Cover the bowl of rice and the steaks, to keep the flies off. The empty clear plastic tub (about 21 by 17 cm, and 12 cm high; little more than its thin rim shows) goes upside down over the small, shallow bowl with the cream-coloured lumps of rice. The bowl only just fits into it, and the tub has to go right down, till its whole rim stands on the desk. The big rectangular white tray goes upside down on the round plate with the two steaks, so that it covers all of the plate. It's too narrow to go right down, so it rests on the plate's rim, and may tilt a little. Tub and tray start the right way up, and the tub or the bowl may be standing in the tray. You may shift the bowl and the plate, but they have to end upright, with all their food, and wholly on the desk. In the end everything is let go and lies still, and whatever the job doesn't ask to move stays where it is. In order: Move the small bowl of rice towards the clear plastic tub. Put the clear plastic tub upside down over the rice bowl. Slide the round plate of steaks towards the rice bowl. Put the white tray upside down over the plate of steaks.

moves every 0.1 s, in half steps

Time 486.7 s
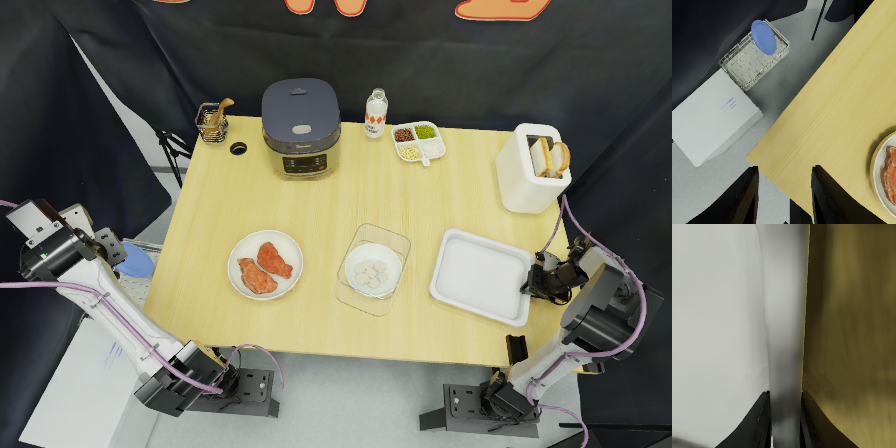C560 R625749341476597507591525467015 L380676334470586541582501558029

R500500500500500500486
R500500500500500500486
R500500500500500500486
R487482510507502508490
R475466517512502516490
R470422520515500519490
R465378520516498521490
R469338513518488511490
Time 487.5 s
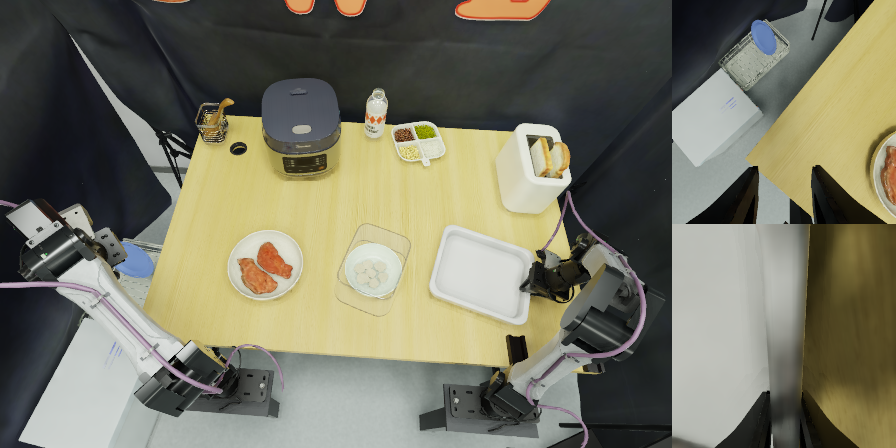C560 R624746341472596507590528467015 L380676334470586541582501558029

R473358513517488506490
R468354497514478501490
R465402488506482506490
R470430487504486507490
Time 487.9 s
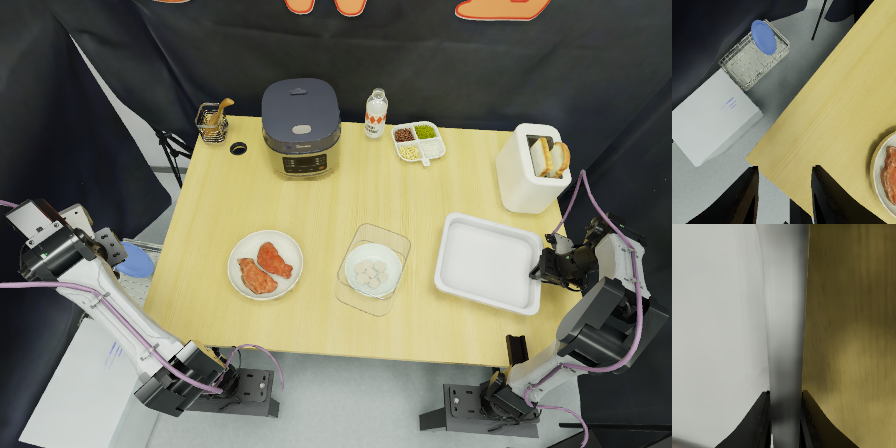C560 R623728343474596510593528475015 L380676334470586541582501558029

R478452490505492504490
R484460496506496503490
R487460501508496502490
R488460503508496502490
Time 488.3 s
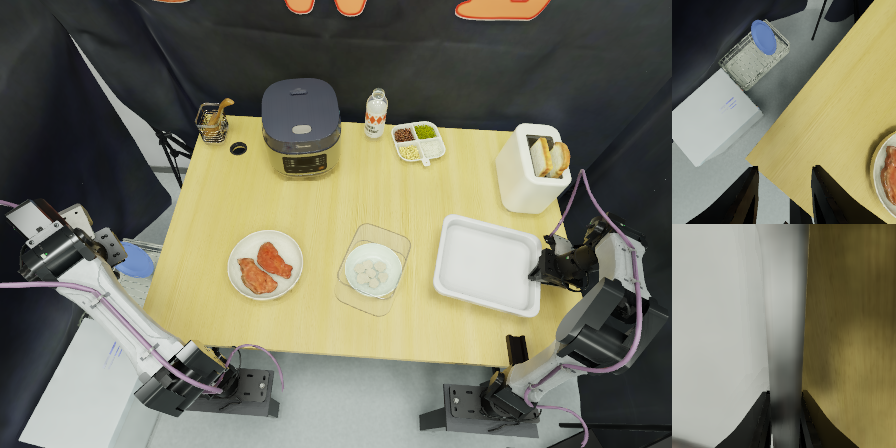C560 R622727342472596508593529476015 L380676334470586541582501558029

R489460502508496502490
R490460503510496501490
R491460505510496501490
R491460505510498501490
R491460505510498501490
R491460505510498501490
R491460505510498501490
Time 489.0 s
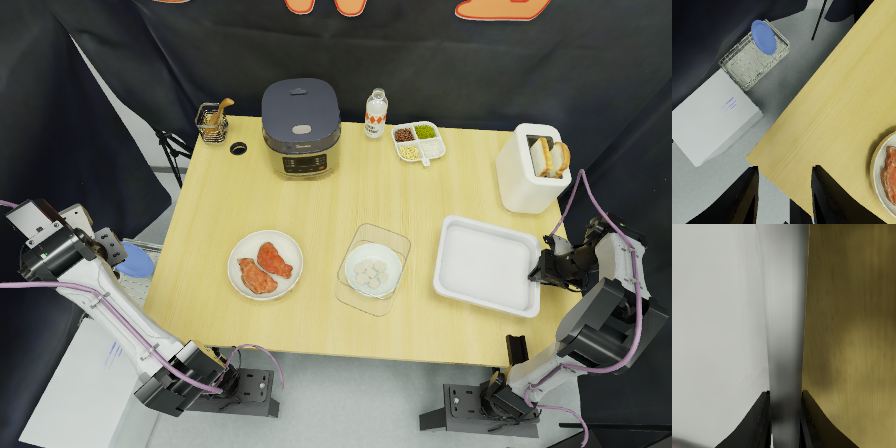C560 R621727342472596508593529476015 L380676334470586541582501558029

R491460505510498501490
R491464505510498501490
R491474505508498502490
R491488505505498504490
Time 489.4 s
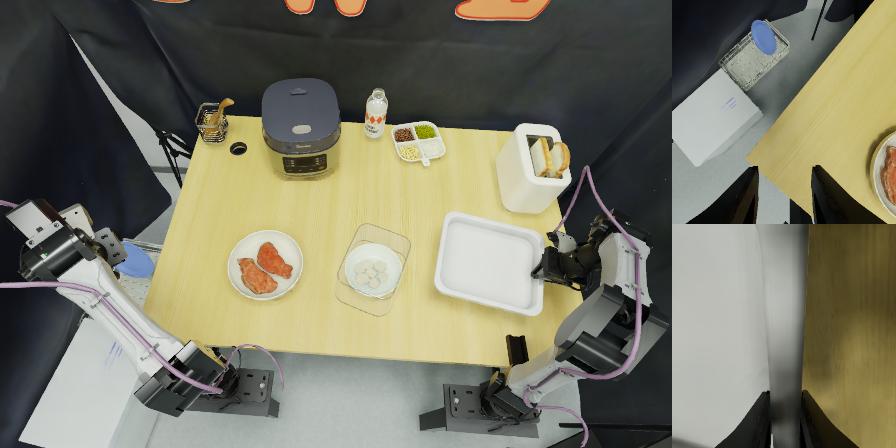C560 R621723342474596511593528477015 L380676334470586541582501558029

R493496504503498505490
R494498506
R494498506
R494498506
